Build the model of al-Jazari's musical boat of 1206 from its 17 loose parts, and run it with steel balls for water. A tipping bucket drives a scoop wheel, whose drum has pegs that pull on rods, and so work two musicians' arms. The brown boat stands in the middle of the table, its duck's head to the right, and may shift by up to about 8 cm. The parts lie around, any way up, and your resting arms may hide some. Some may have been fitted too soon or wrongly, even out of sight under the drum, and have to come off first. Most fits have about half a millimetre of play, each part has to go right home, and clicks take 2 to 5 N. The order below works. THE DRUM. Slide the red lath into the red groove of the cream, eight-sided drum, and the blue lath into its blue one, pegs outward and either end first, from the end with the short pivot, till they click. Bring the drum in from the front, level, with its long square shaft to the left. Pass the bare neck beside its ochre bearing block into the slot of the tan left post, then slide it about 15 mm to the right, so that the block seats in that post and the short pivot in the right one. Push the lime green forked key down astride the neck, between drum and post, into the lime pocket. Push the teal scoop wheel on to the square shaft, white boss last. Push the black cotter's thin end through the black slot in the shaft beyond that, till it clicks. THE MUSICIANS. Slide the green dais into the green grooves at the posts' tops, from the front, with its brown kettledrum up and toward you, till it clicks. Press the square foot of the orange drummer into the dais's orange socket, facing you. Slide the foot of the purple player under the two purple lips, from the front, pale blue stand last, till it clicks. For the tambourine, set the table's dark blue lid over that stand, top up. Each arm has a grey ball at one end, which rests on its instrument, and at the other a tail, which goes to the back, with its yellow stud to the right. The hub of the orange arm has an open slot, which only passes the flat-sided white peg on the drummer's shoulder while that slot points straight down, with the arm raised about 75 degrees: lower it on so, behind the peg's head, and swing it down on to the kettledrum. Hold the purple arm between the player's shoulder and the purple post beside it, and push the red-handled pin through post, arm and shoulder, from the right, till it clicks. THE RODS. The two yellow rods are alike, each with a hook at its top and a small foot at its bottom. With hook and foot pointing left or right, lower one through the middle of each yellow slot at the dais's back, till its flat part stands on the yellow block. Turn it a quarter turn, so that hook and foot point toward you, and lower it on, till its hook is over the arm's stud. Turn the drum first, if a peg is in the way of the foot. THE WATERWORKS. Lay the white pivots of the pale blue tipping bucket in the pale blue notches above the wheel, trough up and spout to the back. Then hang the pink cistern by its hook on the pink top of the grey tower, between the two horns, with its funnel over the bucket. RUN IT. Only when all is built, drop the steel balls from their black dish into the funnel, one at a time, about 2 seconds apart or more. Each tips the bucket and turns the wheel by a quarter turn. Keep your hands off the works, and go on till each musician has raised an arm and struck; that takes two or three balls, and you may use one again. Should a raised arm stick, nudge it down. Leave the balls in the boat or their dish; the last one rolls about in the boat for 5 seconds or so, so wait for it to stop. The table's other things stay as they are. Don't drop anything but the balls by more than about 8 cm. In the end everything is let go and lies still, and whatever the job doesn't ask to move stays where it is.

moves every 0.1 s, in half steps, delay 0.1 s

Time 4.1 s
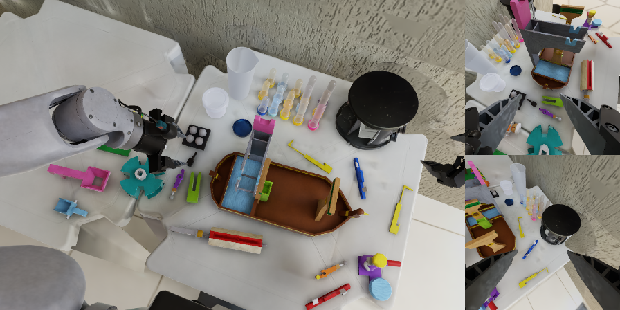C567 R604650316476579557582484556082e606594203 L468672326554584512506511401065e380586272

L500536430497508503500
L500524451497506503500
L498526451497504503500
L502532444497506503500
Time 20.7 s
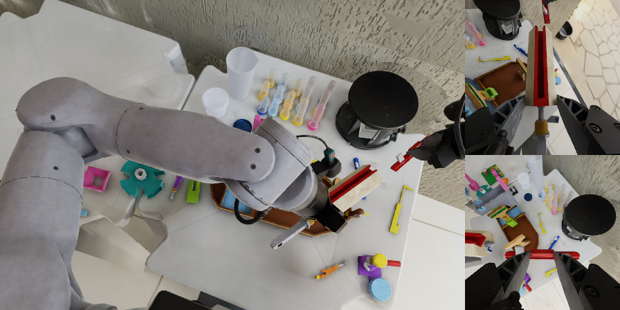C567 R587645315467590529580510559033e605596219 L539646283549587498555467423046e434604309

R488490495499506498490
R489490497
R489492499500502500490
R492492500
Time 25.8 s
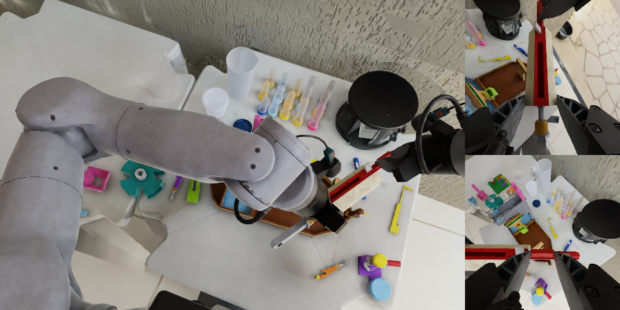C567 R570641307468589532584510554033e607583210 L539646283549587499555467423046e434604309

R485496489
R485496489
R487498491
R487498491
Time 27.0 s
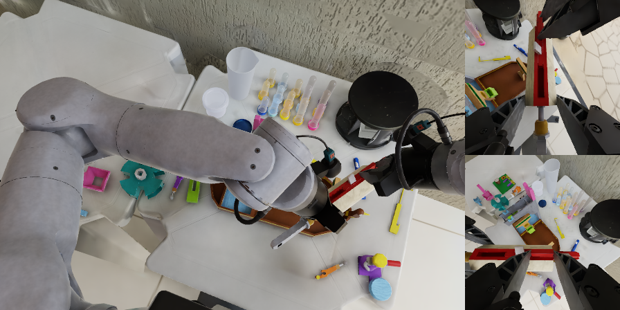C567 R560639301468589532584510554033e607578207 L539646283549587498555467423046e434604309

R485498489
R485498489
R485498489
R485498489
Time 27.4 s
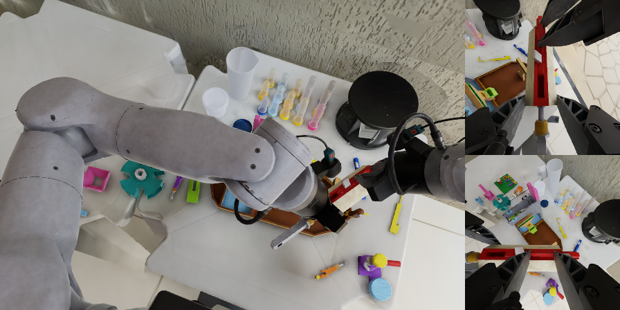C567 R557639299468589532584510554033e607577206 L539646283549587498555467423046e434604309

R484498488
R482498488
R483498490
R485498489
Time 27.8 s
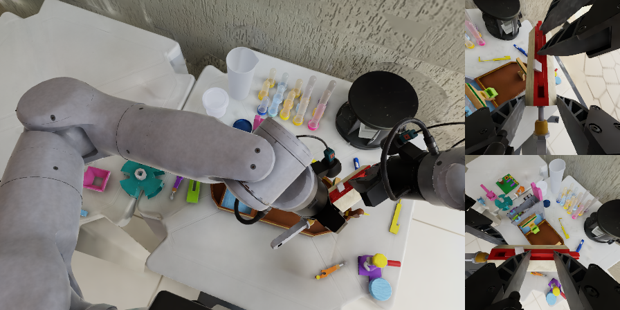C567 R554639297468589532584510554033e607576205 L539646283549587498555467423046e434604309

R490500492
R492500494
R490500492
R488500493
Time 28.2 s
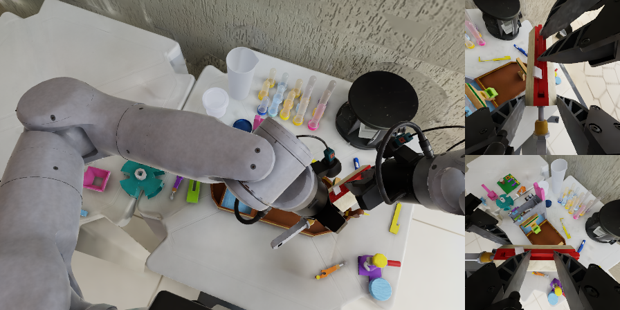C567 R552638296468589532584510554033e607575205 L539646283549587498555467423046e434604309

R490500492e497482497
R490500494501500502490e498480499
R490498494
R486498493499496502490
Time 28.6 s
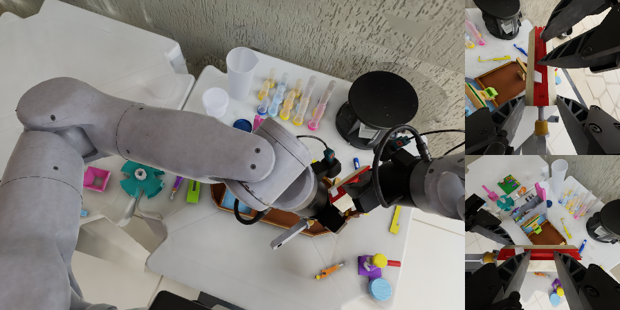C567 R551638295468589533584510553033e607573204 L539646282549587498555467423046e434604309

R486500495
R486500495
R488500495
R488500495
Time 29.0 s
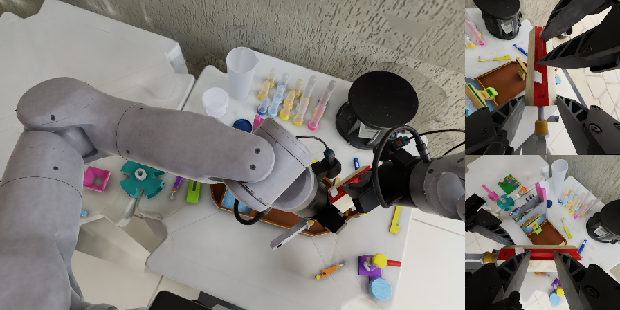C567 R551638295468589533584510554033e607573204 L539646282549587498555467423046e434604309

R488500495
R488500495
R488500495
R488500495
R493500498500498500514
R500502500500500500509
R506484492500500500507
R513466488
R529448492505496495500 L487500499489504488490e453494494
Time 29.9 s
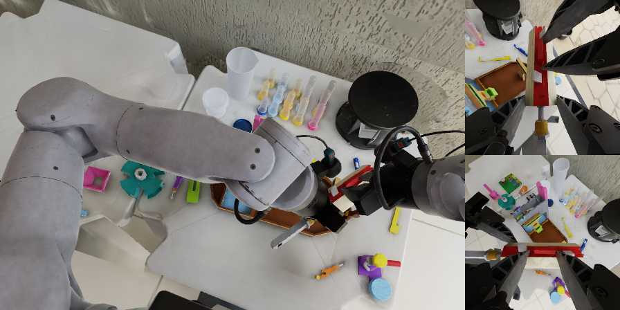C567 R551638293468589532584511554042e607573203 L539646283549587499555467423046e434604309

R542440493508490490500 L475500500480506478490e410504478
R536452503508494492500 L470510510487502489490
R545476521504492493500 L472510503487502491490
R559498530497486488500 L471504499484502486490
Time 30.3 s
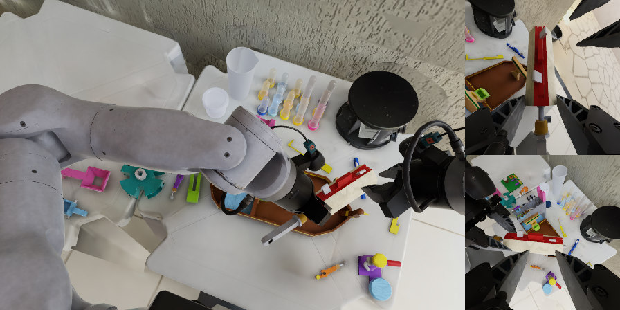C567 R557628292470590532580506559042e605567199 L536645283559580488548454425046e422604305

R569504536496486486500e486438541 L464508503481500484490
R544504526497490490500e485444531 L471506501489500490490
R546512527495490487500 L469508502488498493490
R550524534495484487500 L467506498484500486490
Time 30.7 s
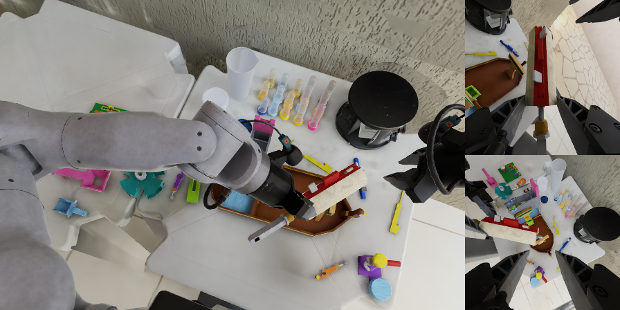C567 R568629298473592528575502567042e603559205 L531645283567572480542442430046e410606299

R558534539492484486500 L458512505482496486490
R540526525491490490500 L468512502486496493490
R533534524491490490500 L468512502488496493490
R537546532493484487500 L466508503484494488490
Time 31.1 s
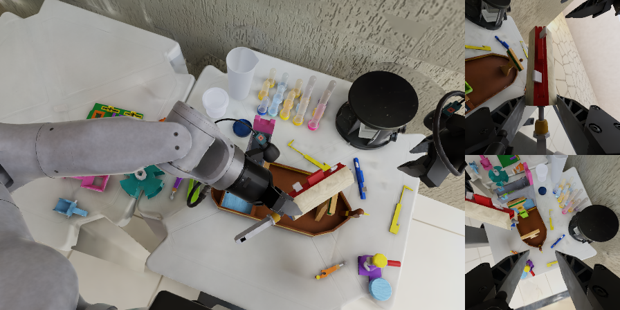C567 R576633303477595522569500573042e601553214 L525646284572564474537432437046e401605293

R542556533490482486500 L456516507480492489490
R528540522491488490500 L470512506488494493490
R522546521494488491500 L473514509488492495490
R522556527493484489500 L473508507484490488490
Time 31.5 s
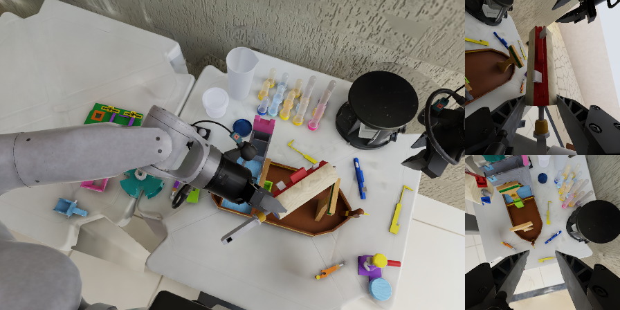C567 R583642309482597515561499579042e598552226 L519648284578555471533423445046e393602287

R524566527491484488500 L466516511482486488490
R515546519494488491500 L473516507486490495490
R510550516494486491500 L477514506488490495490
R510562522493484487500 L481508507485488489490
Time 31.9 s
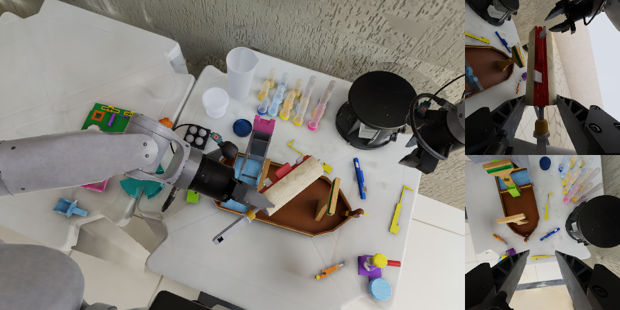C567 R587653314488599510551498586042e594556239 L514648286585544472529415456046e387599281

R508572523491482488500 L476516510483486490490
R504552515494486491500 L481514507488490495490
R503554512496488491500 L485514506490490494490
R502564516495484489500 L487506507487486489490
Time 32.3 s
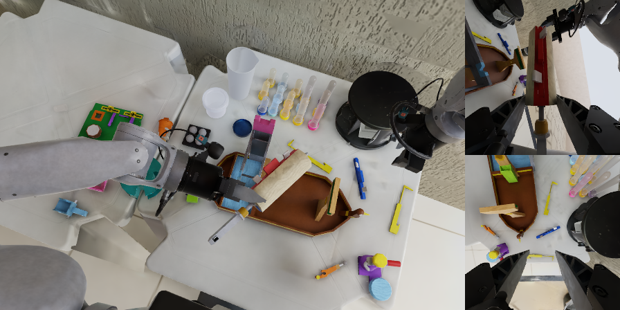C567 R589665318494600504542499591042e590562249 L510650289590535476526410466046e385597278

R500574515493482487500 L484512508485484491490
R499554511496486491500 L487510505488488495490
R496554509496486491500 L491506504490488492490
R497564511497482488500 L491502506487484489490
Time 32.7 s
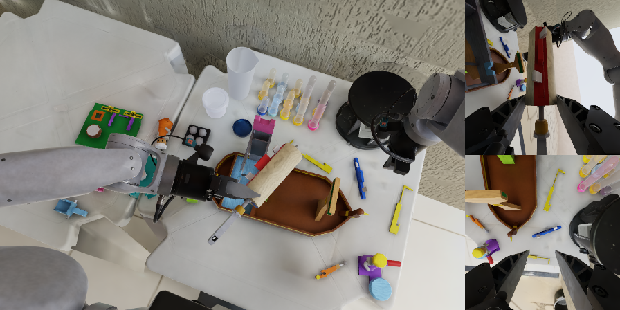C567 R590677321501600501532499595042e585569257 L508650291595527482522406475046e384597276

R490574511495480487500 L487506507485484489490
R493554506496486491500 L490508503490490494490
R494554508497484488500 L490504503490488492490
R496564509496480485500 L491496504488484487490
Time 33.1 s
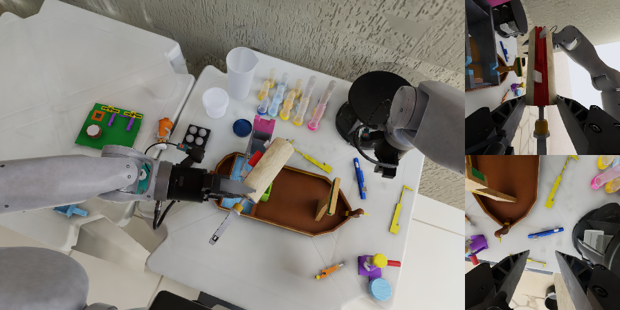C567 R589689323509600499521499598042e580577263 L507650293598518490517403484046e383596275

R487576507494478485500 L486500504486482487490
R491576506495474481500 L482496503483478484490
R497574503498470476500 L477492500480478480490
R494548500498480486500 L486498493487488489490
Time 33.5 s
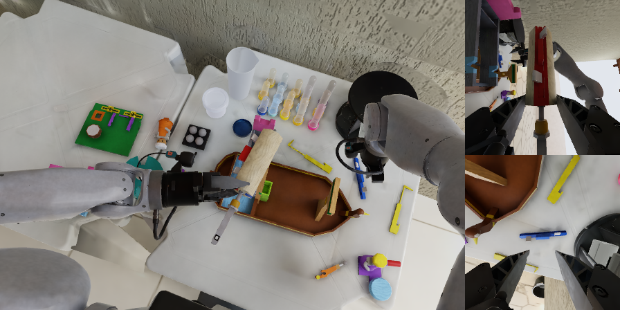C567 R589703324522598499505499600042e573586268 L504648295600505504505400495046e382596273

R493518498497492497500 L480496493486486487490
R502498506 L470482495482480478490
R501498504 L466488488480482478490
L470492489483488482490
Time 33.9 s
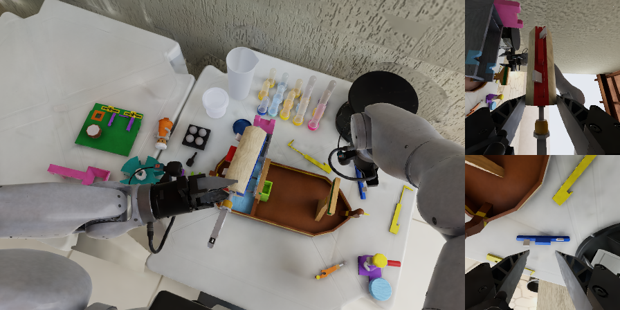C567 R589707324526597500499500600042e570590269 L499644294598492516492400505046e381596272

L473494491486490487490
L482500494490494492490
L486500495490496492490
L485498498490496492490
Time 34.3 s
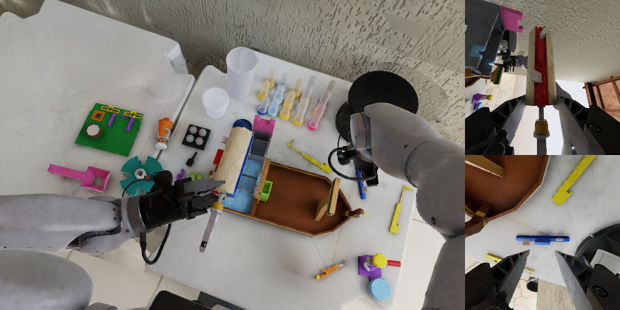C567 R589707324526597500499500600042e570590269 L495643294596485523482402512046e381596271

L486500495492498492490
L489502497492498494490
L489502499492498494490
L489500497492498492490
